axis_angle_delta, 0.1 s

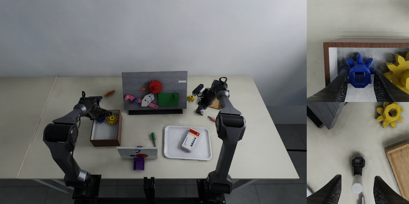R 454 -296 84, 13 16 -98, 76 -65 0, 43. L 351 293 81, 19 1 -98, 6 -100 0, 35. Camera -168 -41 1030, 56 3 -83, 4 -100 -1

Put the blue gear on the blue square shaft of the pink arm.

right position: 0.0 0.0 0.0; rotation: -0.67 -0.28 -0.69 0.1; gripper: 4.4
left position: 0.4 0.1 0.0; rotation: -0.05 -0.84 0.54 1.1; gripper: 3.4
